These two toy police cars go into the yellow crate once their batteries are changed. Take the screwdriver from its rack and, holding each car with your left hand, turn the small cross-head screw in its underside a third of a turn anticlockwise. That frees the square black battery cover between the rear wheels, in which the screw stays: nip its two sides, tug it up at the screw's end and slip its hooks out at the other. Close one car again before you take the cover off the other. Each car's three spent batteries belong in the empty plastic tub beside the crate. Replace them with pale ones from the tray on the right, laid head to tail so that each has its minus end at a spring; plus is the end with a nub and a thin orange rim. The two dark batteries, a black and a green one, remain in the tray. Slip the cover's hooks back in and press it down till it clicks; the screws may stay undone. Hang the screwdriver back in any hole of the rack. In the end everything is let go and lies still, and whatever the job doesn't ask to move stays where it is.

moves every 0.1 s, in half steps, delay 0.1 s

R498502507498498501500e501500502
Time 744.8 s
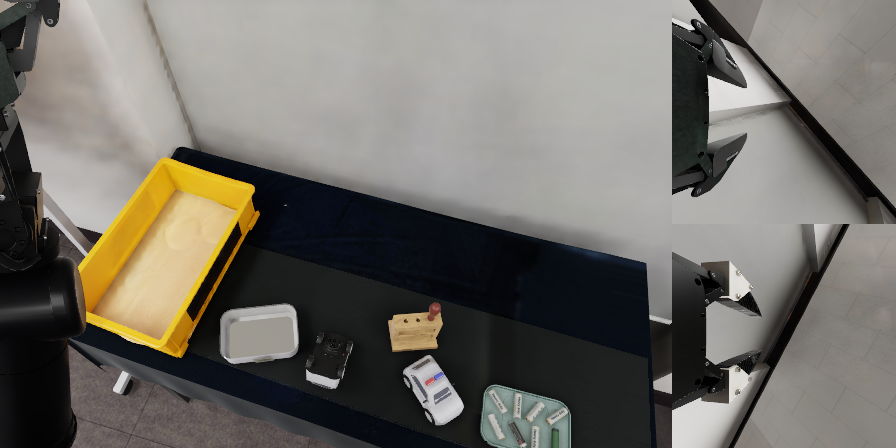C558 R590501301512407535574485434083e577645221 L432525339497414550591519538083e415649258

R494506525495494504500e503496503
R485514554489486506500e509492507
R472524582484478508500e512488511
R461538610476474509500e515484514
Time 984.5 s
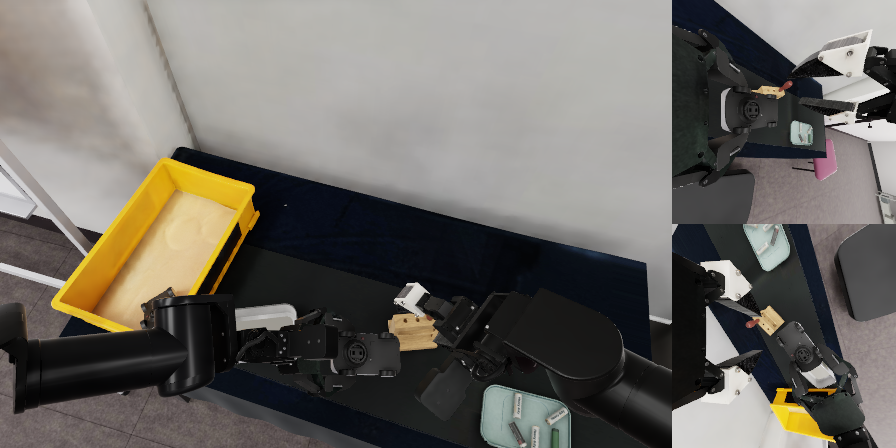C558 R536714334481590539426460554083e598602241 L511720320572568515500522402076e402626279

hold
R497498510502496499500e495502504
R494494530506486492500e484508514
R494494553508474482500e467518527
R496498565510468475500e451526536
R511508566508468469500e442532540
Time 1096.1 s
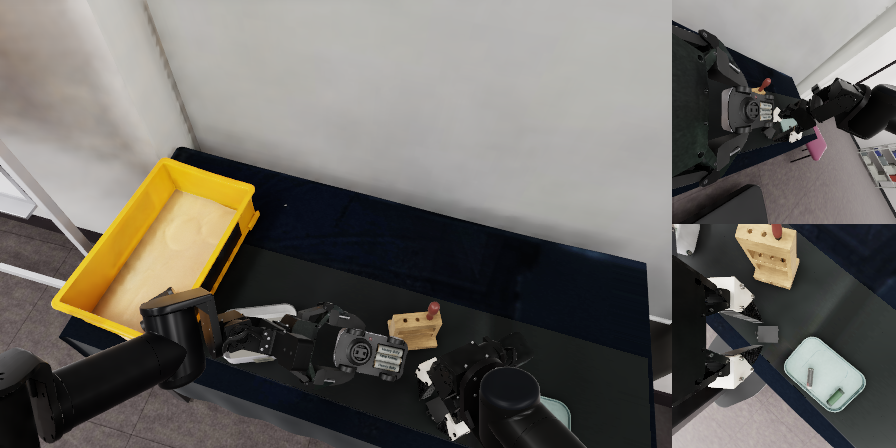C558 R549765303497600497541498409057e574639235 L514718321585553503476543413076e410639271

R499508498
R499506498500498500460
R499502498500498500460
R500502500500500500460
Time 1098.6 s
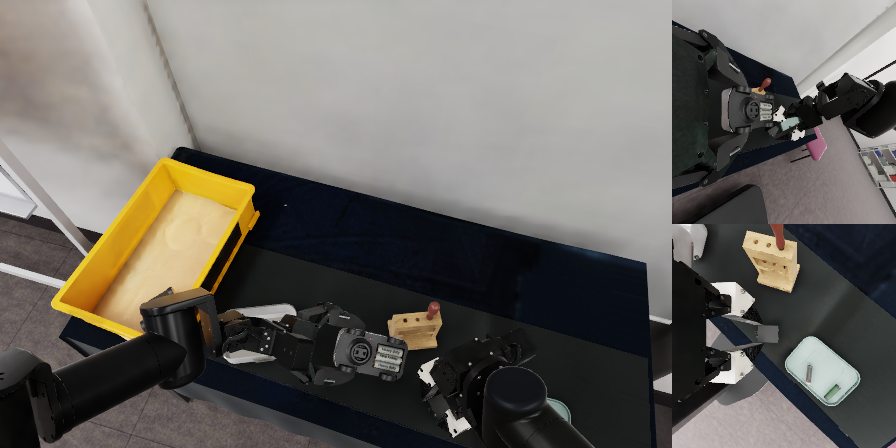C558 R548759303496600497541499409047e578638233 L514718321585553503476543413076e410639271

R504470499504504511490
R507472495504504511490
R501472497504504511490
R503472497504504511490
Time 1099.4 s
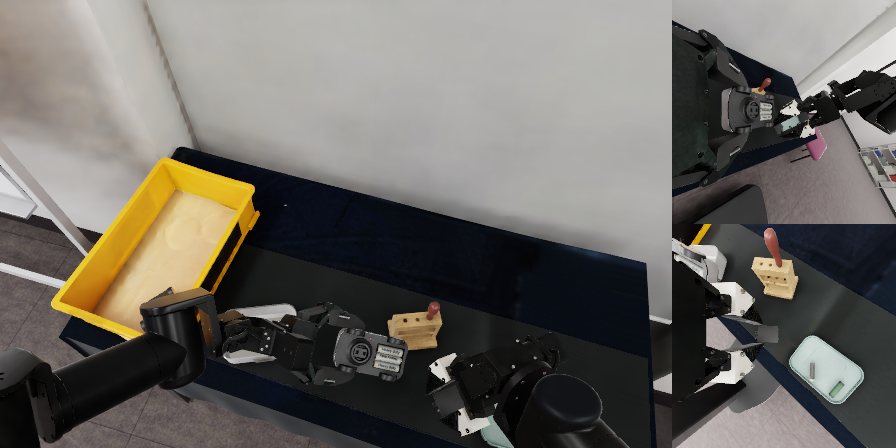C558 R549749304482598502535509407047e589635225 L514718321585553503476543413076e410639271

R501472497503504509490
R501472497504502511490
R501472497504502511490
R503472497503504509490
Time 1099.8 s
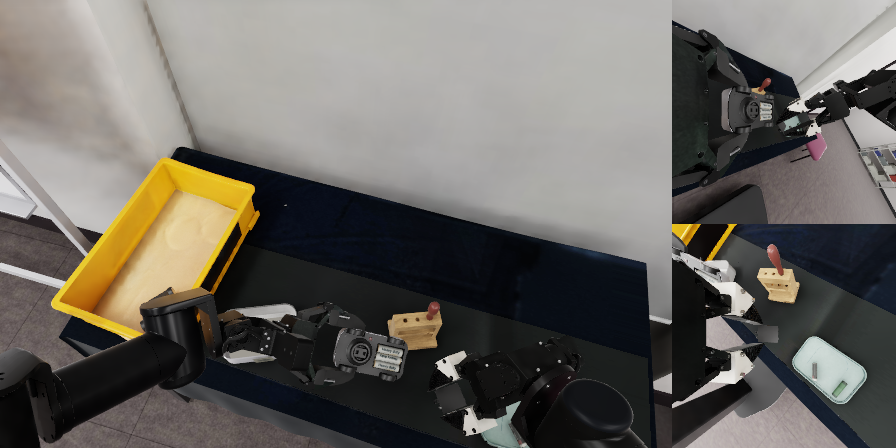C558 R548743304475597505532514406047e593634222 L514718321585553503476543413076e410639271

R501484497502504506490
R499484498502502506490
R497478499501504508490
R498472501503504509490
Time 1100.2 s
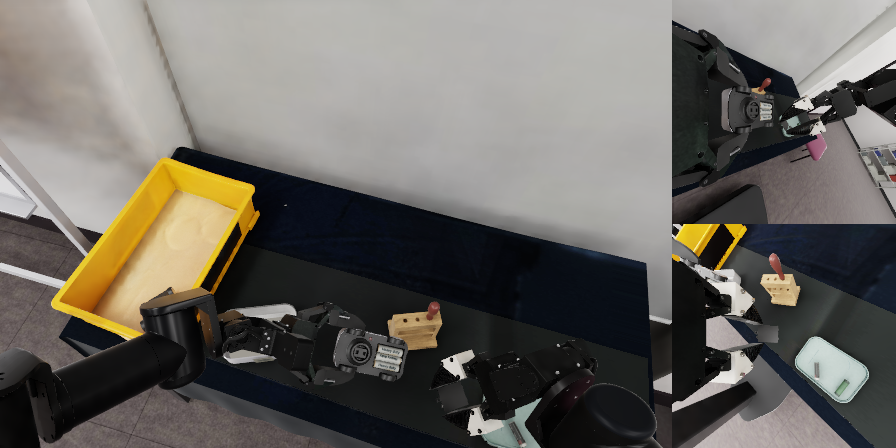C558 R548738304470595507529516406047e596632219 L514718321585553503476543413076e410639271

R500472500503504509490
R499472496504504511490
R499472498504504511490
R499474498503504509490e506506475
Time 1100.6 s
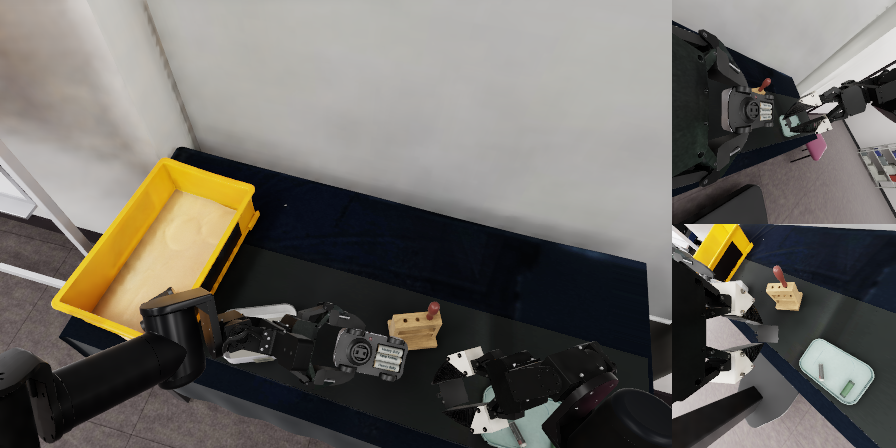C558 R548732304463592511525521405047e599631215 L514718321585553503476543413076e410639271

R499484498e498512482
R495486498502502506490
R489480498501502510490
R490472501504504511490
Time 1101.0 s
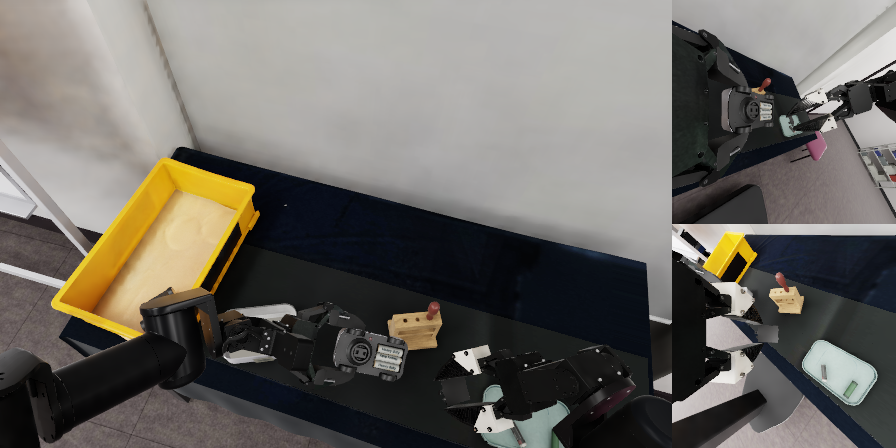C558 R547728305459590513522524405047e599632212 L514718321585553503476543413076e410639271

R494474502503504509490
R493474498503504509490e496512478
R494474500503504509490e494516477
R489474498502504512490
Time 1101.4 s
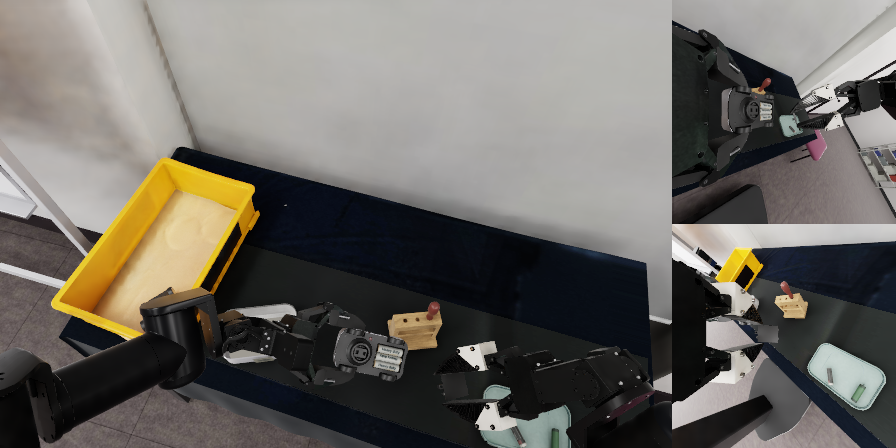C558 R546722306453587517517528406047e600632209 L514718321585553503476543413076e410639271

R482476498502504512490
R484478502503504509490
R484480503503504509490e487520481
R482480504504504511490e480526480
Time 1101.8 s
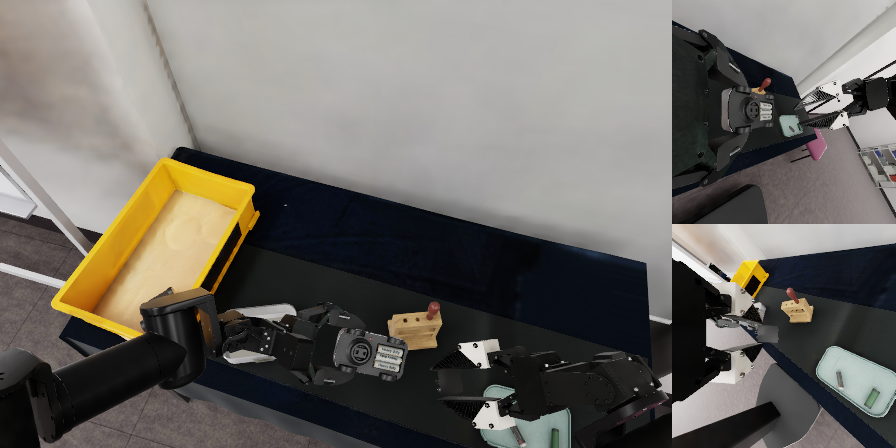C558 R543716307447583520512531406047e600633206 L514718321585553503476543413076e410639271

R475480502503506514490
R477480500502504512490
R484482502503504509490
R480486505503504509490e476526485
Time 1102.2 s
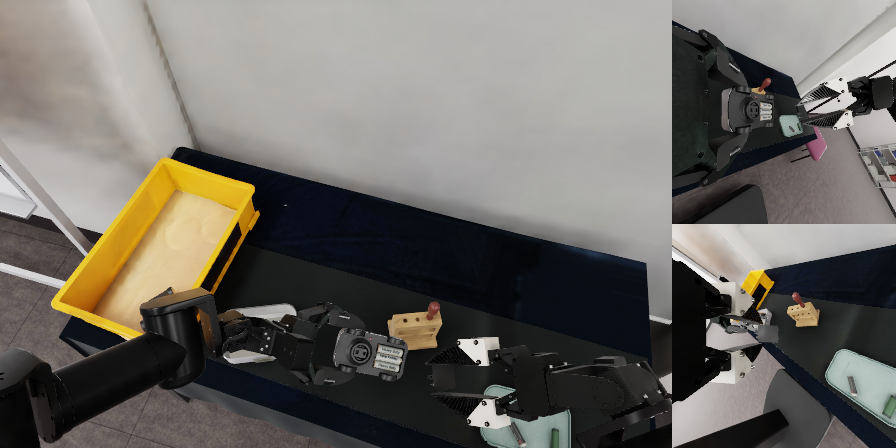C558 R540712308442578524507534406047e598637203 L514718321585553503476543413076e410639271

R475492502504504511490e467536484
R463490505503506516490
R469494503503506514490
R474492505503504514490
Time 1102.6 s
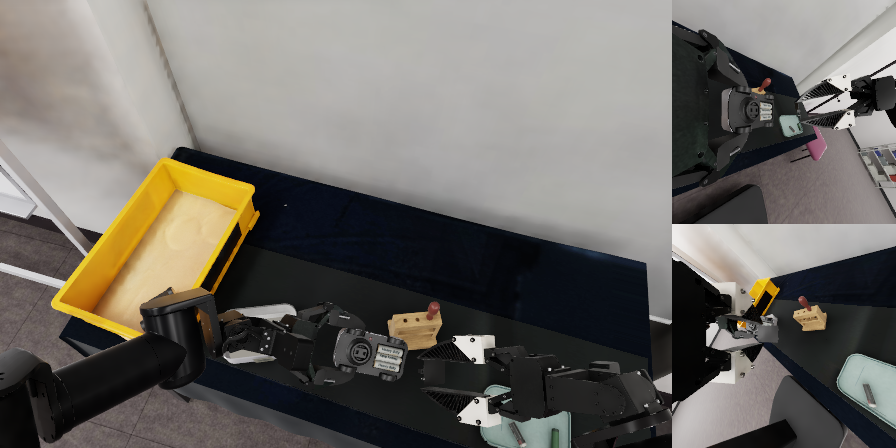C558 R535709309437572528501537407047e593641200 L514718321585553503476543413076e410639271

R476494504502504512490e466530489
R480498505503504509490e457534488
R473498503503506514490
R477504500502504512490
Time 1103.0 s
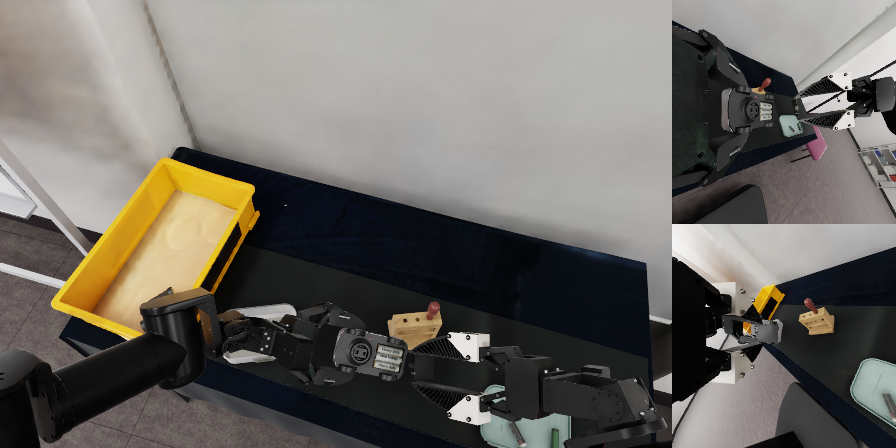C558 R531707311432566532495540408047e588645199 L514718321585553503476543413076e410639271

R481504500501504510490
R482502502501504508490e465524491
R484502502503504508490e459526493
R482500502503504509490
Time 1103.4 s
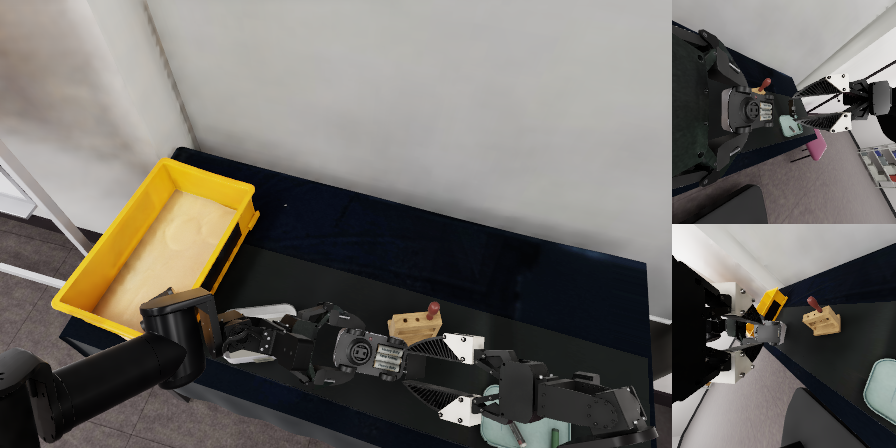C558 R527707312429561535491541409047e584648198 L514718321585553503476543413076e410639271

R487504500501502508490
R490502501500502506490
R492502503e471516497
R492500501501502504490e466518495
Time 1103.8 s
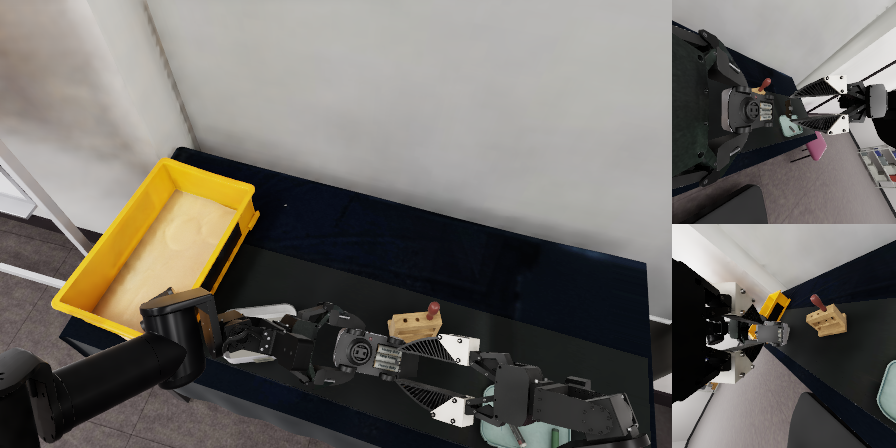C558 R525707312427558536488541410047e580650197 L514718321585553503476543413076e410639271

R487500500503504509490
R489504498501504510490
R489506500501504508490
R490504501503504508490e473512497
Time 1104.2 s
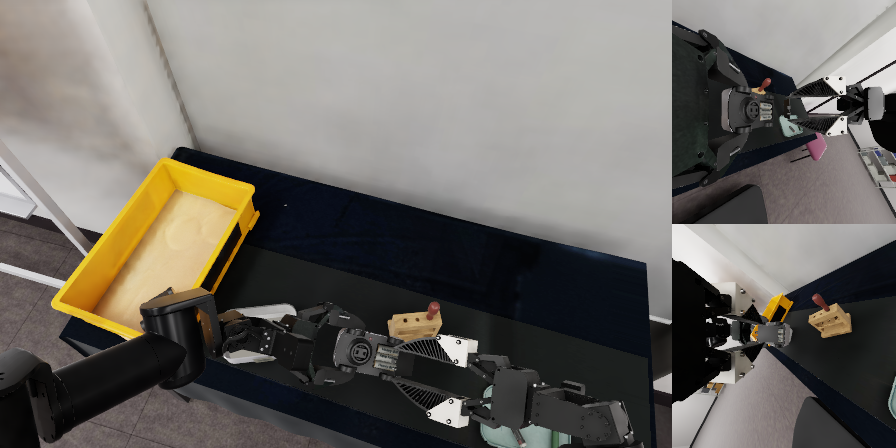C558 R523707313425553539484542411047e576653196 L514718321585553503476543413076e410639271

R489504500503504508490e471512497
R487506500501504510490
R489504500501504508490
R490504501501504508490
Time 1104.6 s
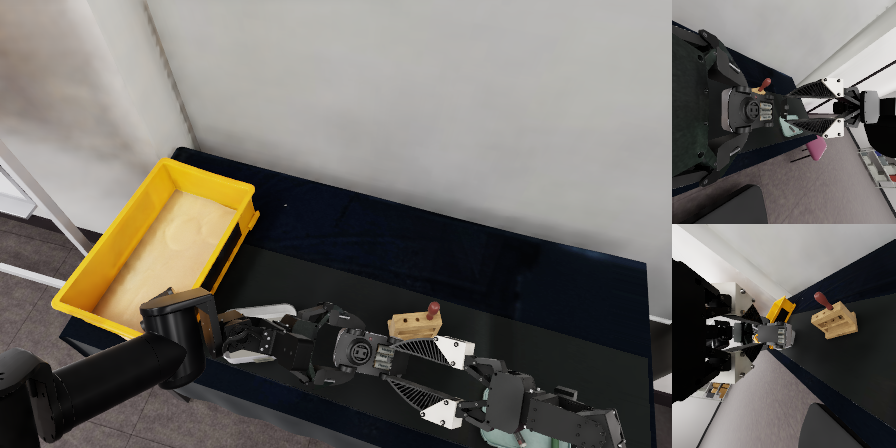C558 R522707313423548542479543412047e572654196 L514718321585553503476543413076e410639271

R494502500500502506490
R497504497
Re489504500
Re489504500
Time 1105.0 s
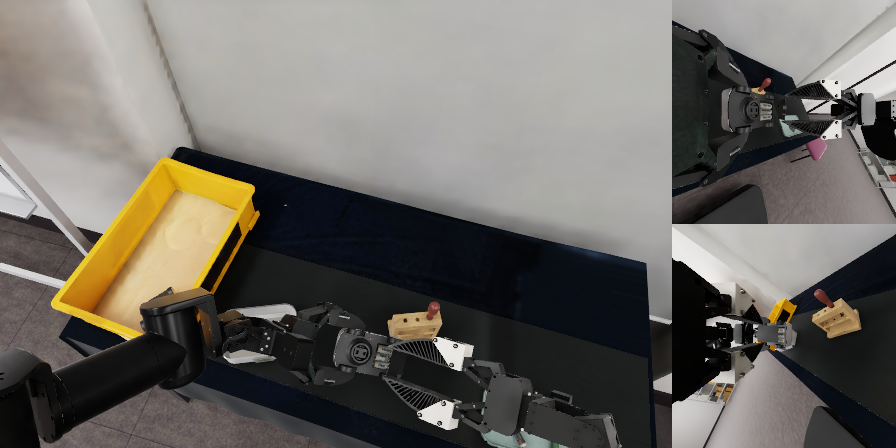C558 R521707314422546543477543413047e571655196 L514718321585553503476543413076e410639271

hold
R497504497
R499504498
hold
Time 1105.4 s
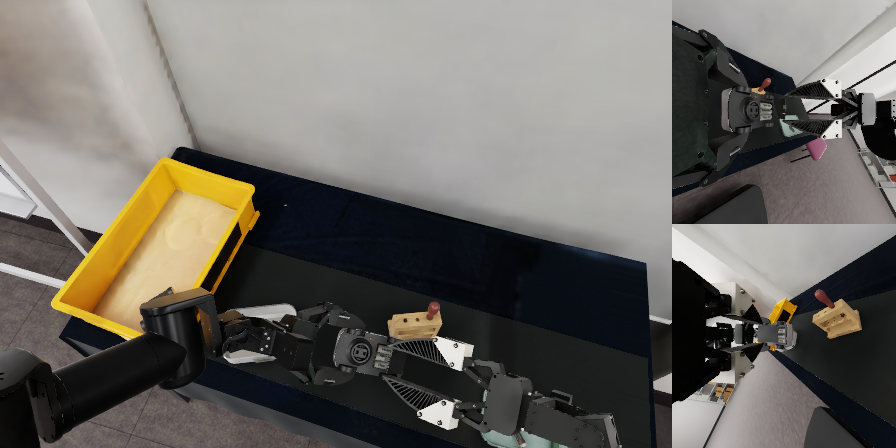C558 R521707314422545543476543413047e570655196 L514718321585553503476543413076e410639271

hold
hold
hold
R496504501
R497508503
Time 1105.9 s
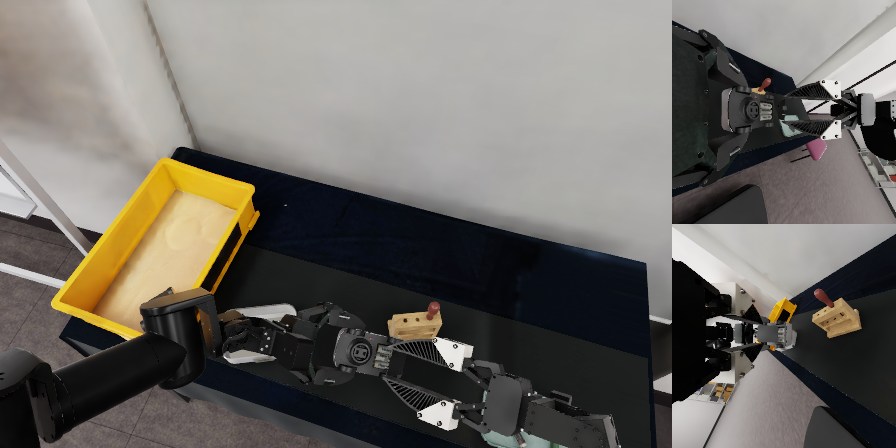C558 R521707313422546543477543413047e570655196 L514718321585553503476543413076e410639271

R498508505
R498506507503500501490
R496506508
R498508505
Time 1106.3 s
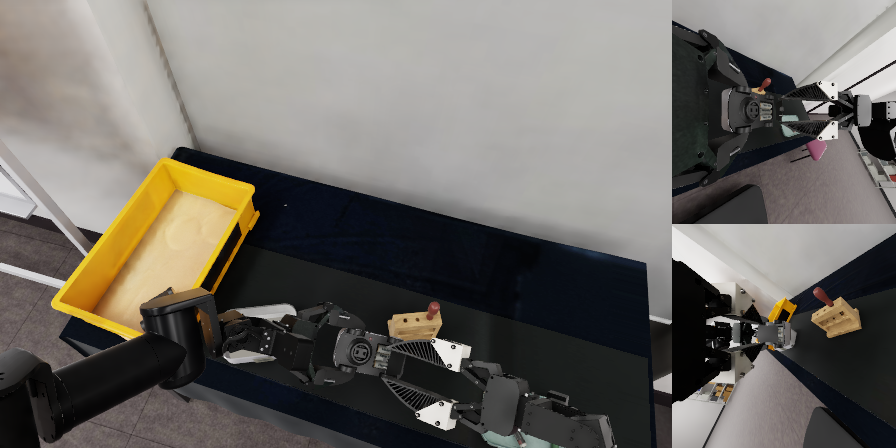C558 R520709314422545543477543413047e570655197 L514718321585553503476543413076e410639271

R498504505501498502490
R500504506
R503506508
R502506506
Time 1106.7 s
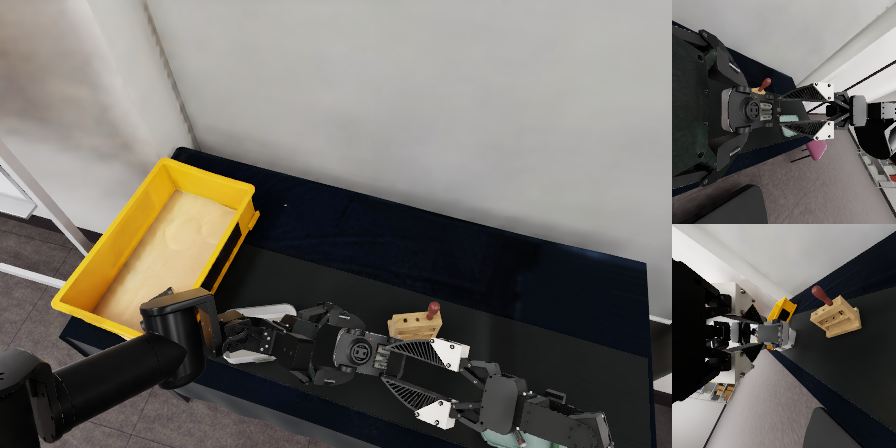C558 R520711315421544543477543413047e570655199 L514718321585553503476543413076e410639271

R504504505
R504504505
R506506504
R506506504
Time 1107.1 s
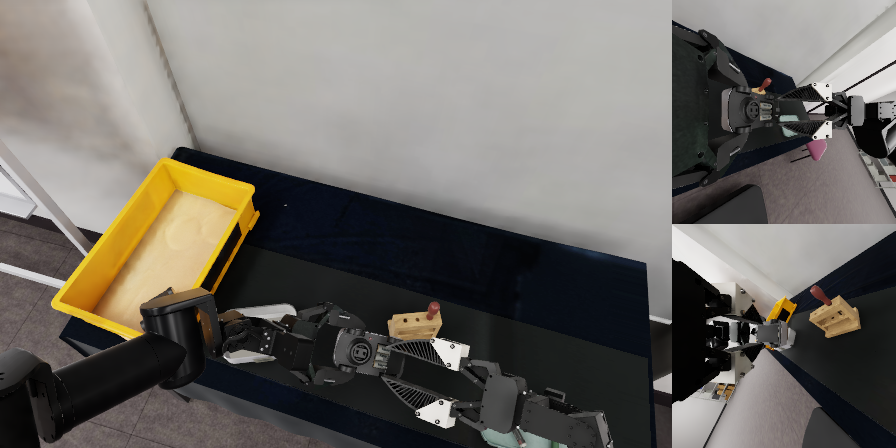C558 R520711315421544542477543413047e570655201 L514718321585553503476543413076e410639271

R506504504
R504504505
R504502505
R505502502
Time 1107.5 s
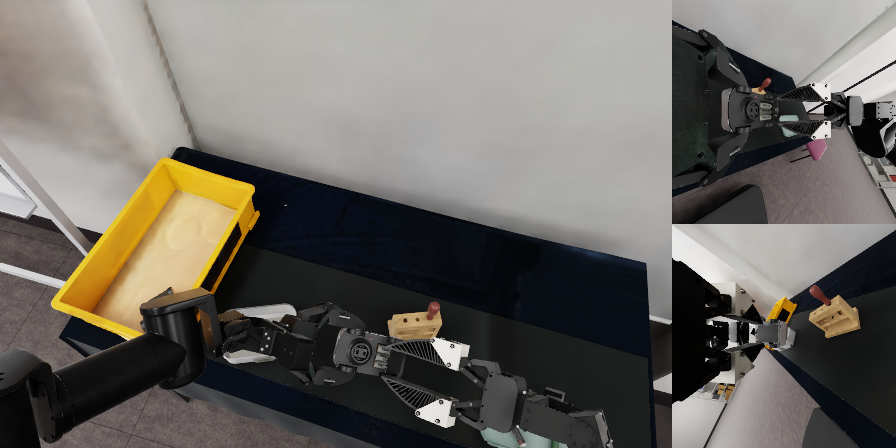C558 R520712315421544542477543413047e570655201 L514718321585553503477543413076e410639271

R505502502
R505502502
R505502502
R505502502
R504502501
R504502501
R504502501
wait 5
R499504503496506489490
R496508506492512477490
R491506505493514475490
R491506503493514475490 L494502502
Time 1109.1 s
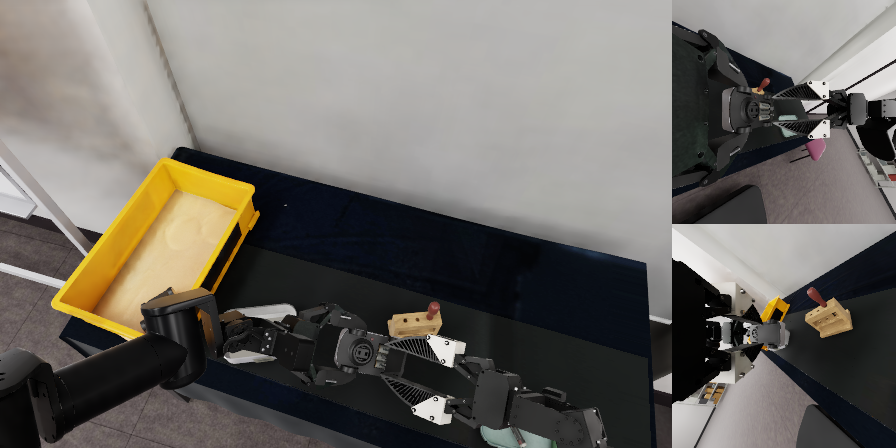C558 R520713317428553545477543412047e568656197 L514718321585553503476543413076e410639271

R491506503493514475490e492504471 L494502502
R489506504493514475490e497502480 L495502504
R490508501492512473490 L495504504
R491508503493512475490 L495504504
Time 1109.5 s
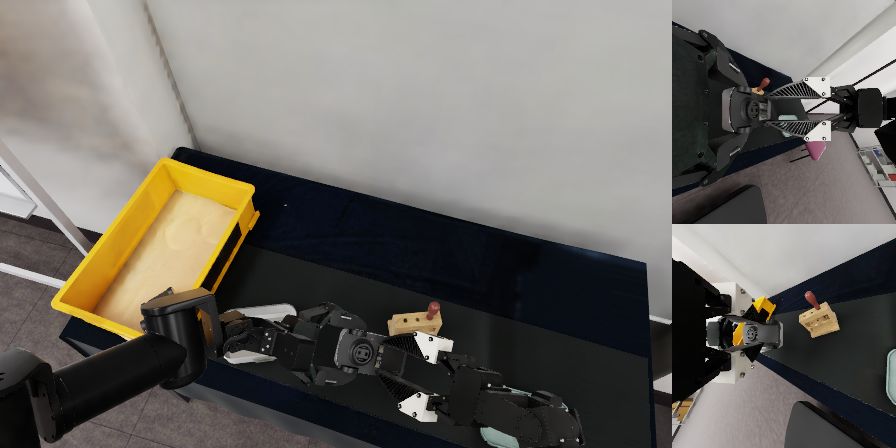C558 R519715318444567548476542413047e565657192 L514718321585553503476543413076e410639271

R491508503493512475490 L495502504
R491510505493512475490e488502519 L495502504
R492504503495508487490e502498516 L496502506
L498500505
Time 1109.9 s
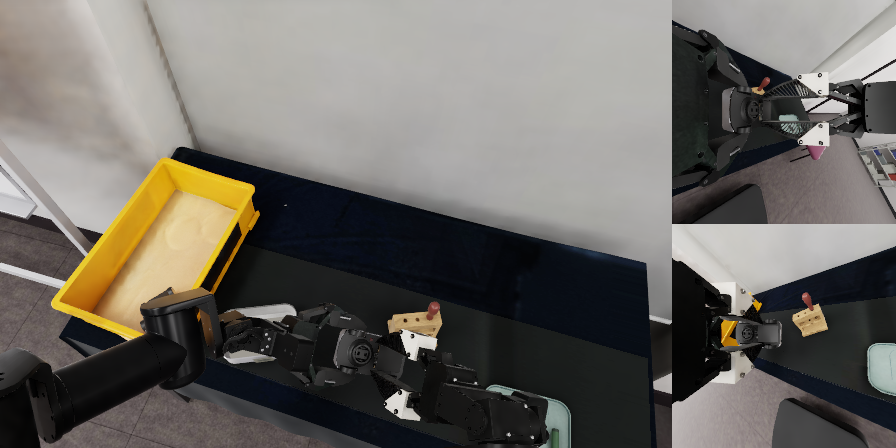C558 R517717319460578548476542413047e561658194 L514718321585553503476543413076e410639271

R500498500499500498514
R500498500500500500506
hold
R489496498 L504498499
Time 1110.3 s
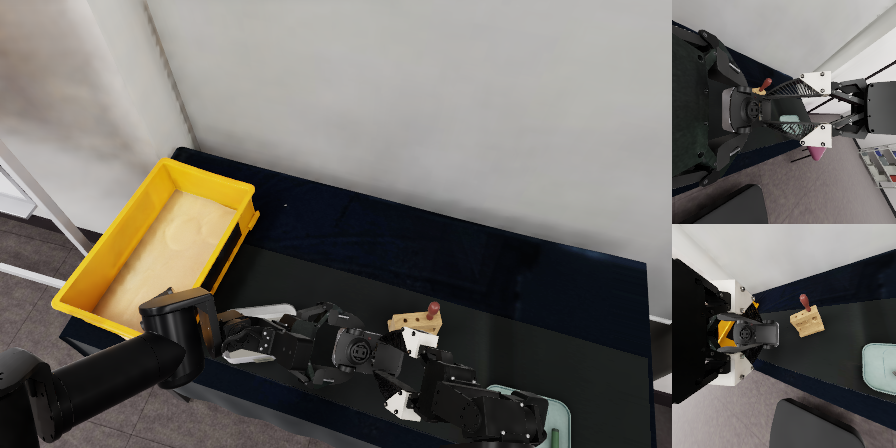C558 R519717319463579549476542413052e562658195 L513719321584553503477543413076e409639271

R489498498 L505498496
R490498497 L503498497
R494490494499504492500 L503498497
R500482487498510482500
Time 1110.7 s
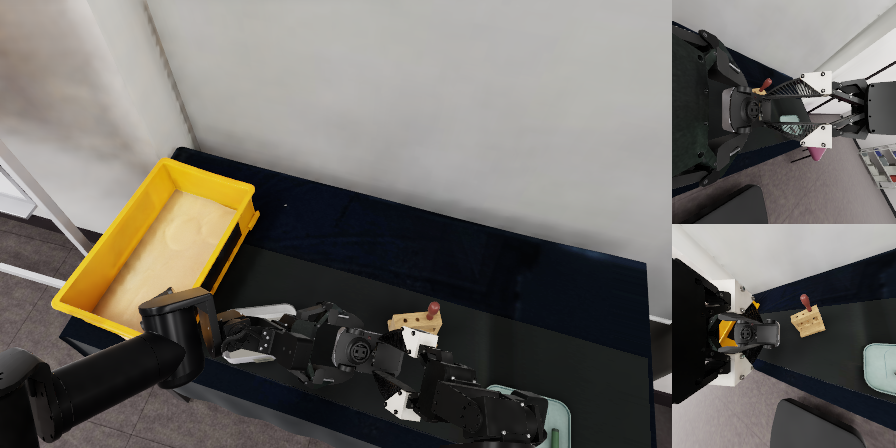C558 R519717319464579549476543413052e562658195 L513718321585553504477543413076e409639271

R492484490498510484480
R496494495497508486480e506498523
R499502496497504492484e516494522
R501496504501500496493
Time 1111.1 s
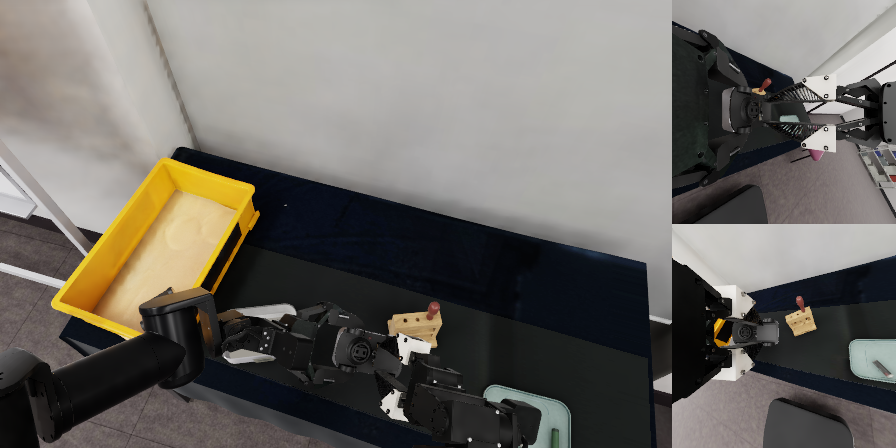C558 R519716317476584549474543414038e559658196 L513718321585553503477543413076e409639271

R501504508
R499512509
R497514510
R496512508e517494517
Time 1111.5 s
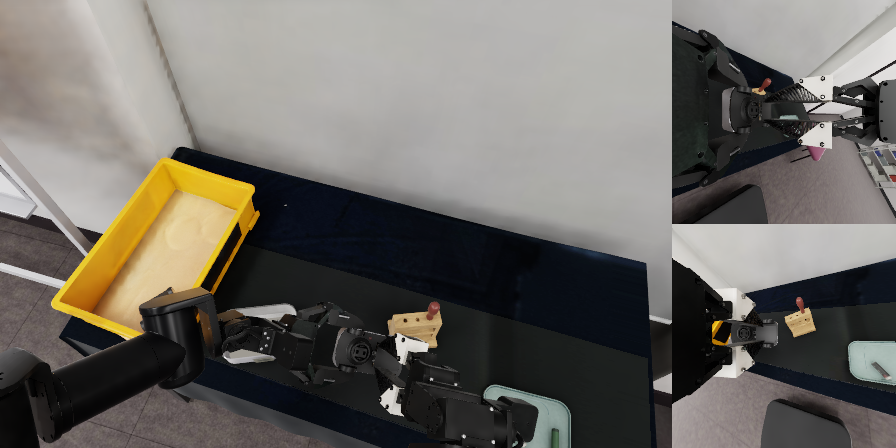C558 R520717318477584549475544414034e561658198 L513718321585553503476543413076e409639271

R498508505e518494515
R505502502
R508490497
R509482490
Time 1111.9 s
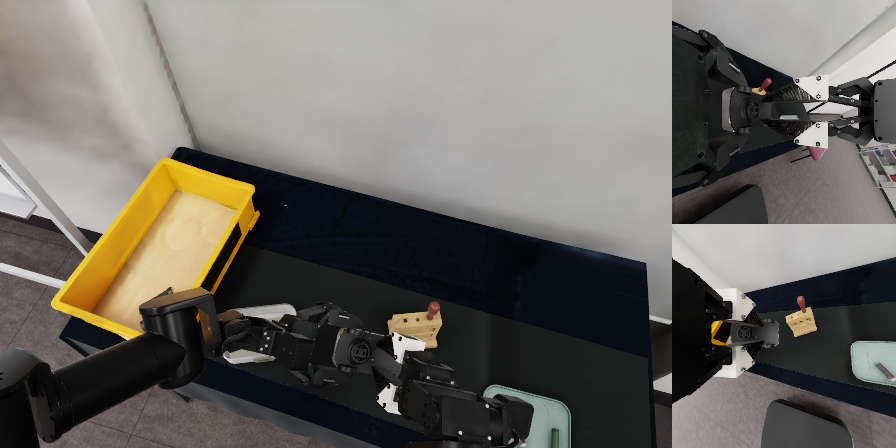C558 R519718319477584549475544414034e562657199 L513718321585553503476543413076e409639271

R507482491
R507482489500500500540
R510480486497500499540e526492501
R512474485500500500540e530492502
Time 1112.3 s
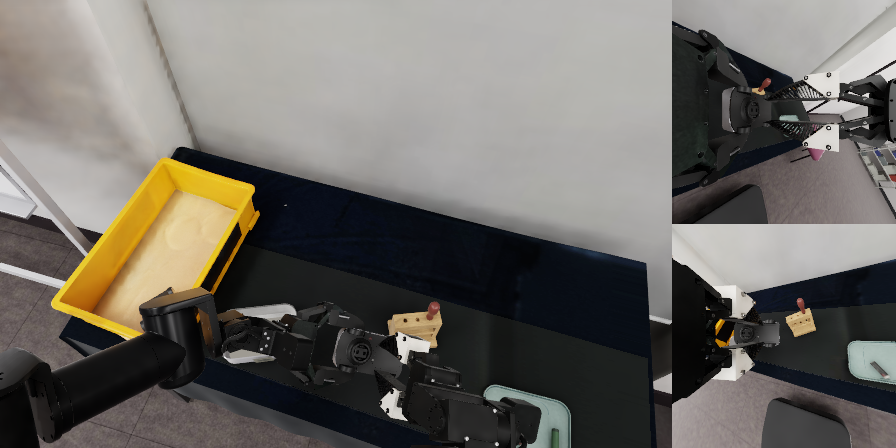C558 R520714317477584549475543413049e564657198 L514718321585553503476543413076e409639271

R508478493502498499526
R503488497502500499515
R501498497500500500507
hold
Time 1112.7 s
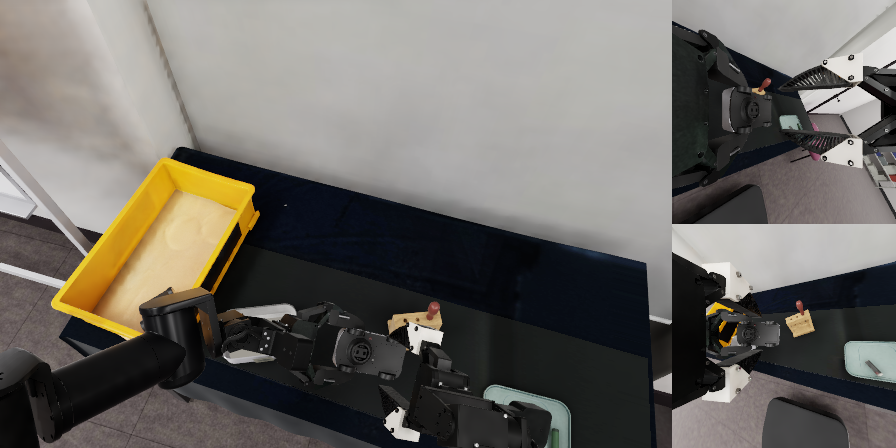C558 R521711315477584549475544414082e568656198 L514718321585553503476543413076e409639271

hold
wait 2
L499498504499496496490e499504496
L497490520495480491490e490508483
L483482542490462484490e475514464
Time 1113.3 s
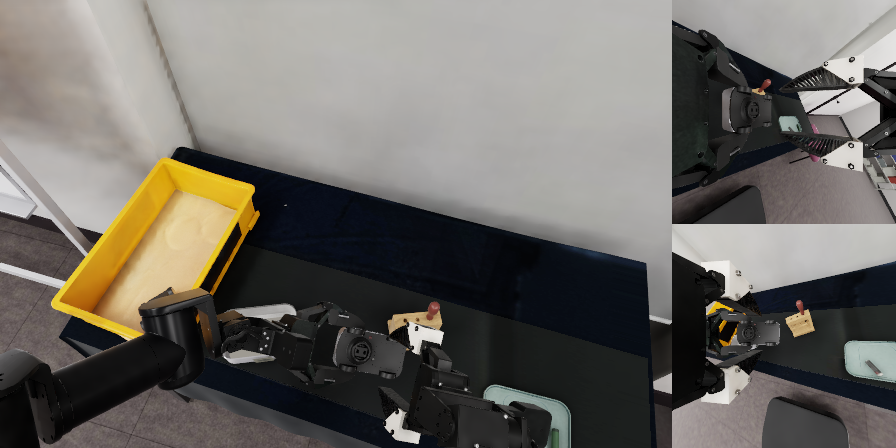C558 R521711315477584549475544414083e568656198 L514718322586551506480542412076e409640270

L459478559487446481490e462516448
L425480576483434481490e451516435
L390486579481426483490e446510426
L358494578483424487490e443502423
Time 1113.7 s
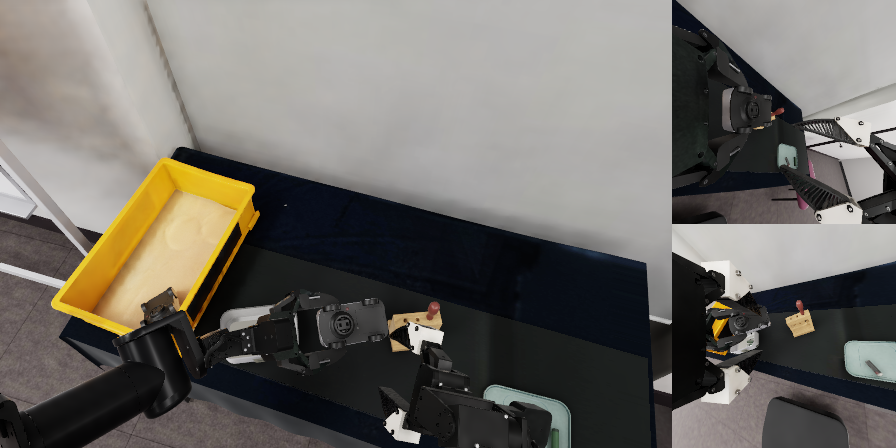C558 R521711315477584549475544414083e568656198 L503714336583543536524532408076e401642259

L337500560483428493490e441494423
L327504545483432500490e444486427
L335502525486442503490e449480433
L357498511489454504490e457478445
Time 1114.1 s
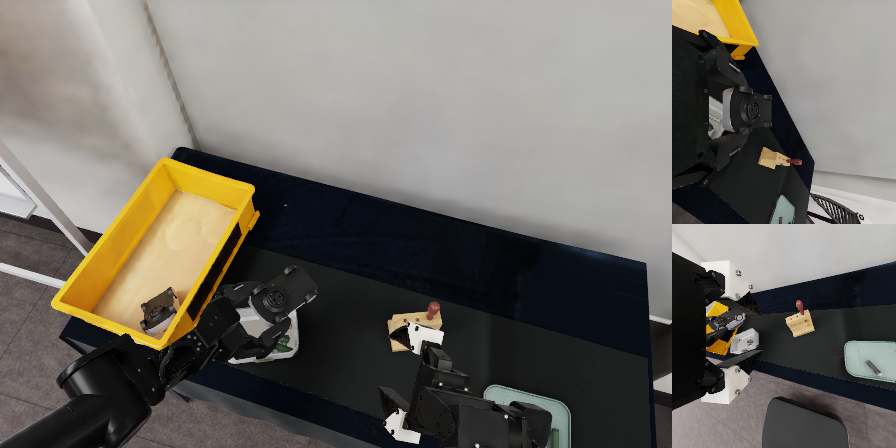C558 R521711315477584549475544414083e568656198 L469716347556547568568520429076e390641245

L390498501491466505490e467480461
L436494499495480504490e479486478
L477494500498494501490e492494490
L496494501
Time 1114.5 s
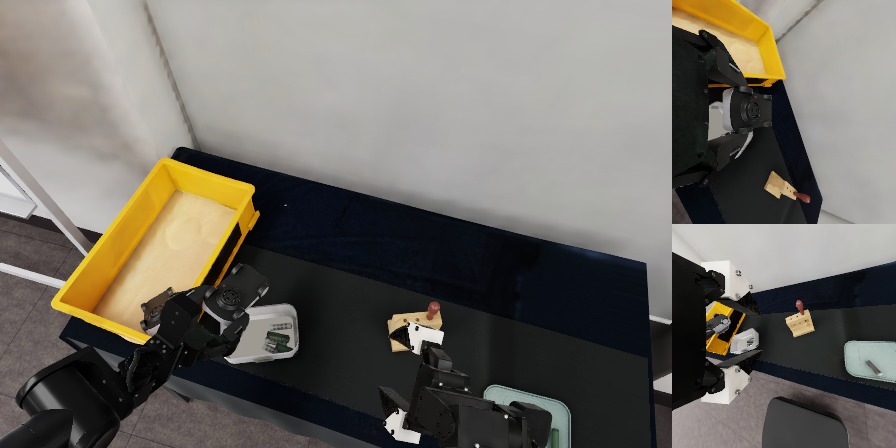C558 R521711315477584549475544414083e568656198 L450716348540553575581518444076e384638237

L499496503
hold
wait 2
L486498515501496502490e503502503
L450492550501482504490e510506509
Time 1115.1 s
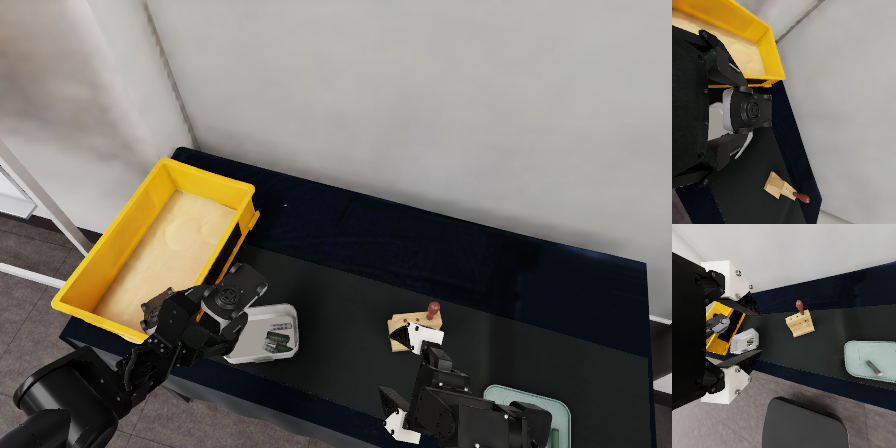C558 R521711315477584549475544414083e568656198 L450716348540553575581518444076e385638237

L400482595500464506490e517512519
L355472622498448507490e526516531
L324464624495438504490e533518539
L311468601489432500490e537518544
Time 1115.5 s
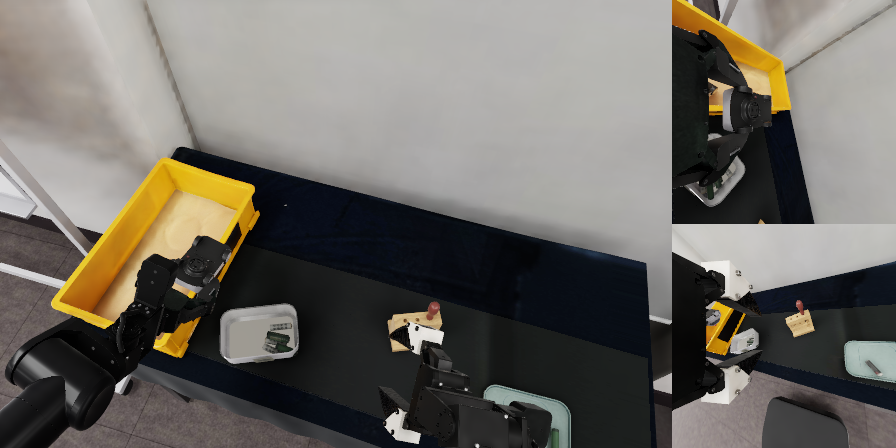C558 R521711315477584549475544414083e568656198 L428713366515556581593520469076e388641241

L317476570483430493490e538514548
L344490534478436485490e541512549
L381502504476444479490e540508547
L419512487474452475490e536506542
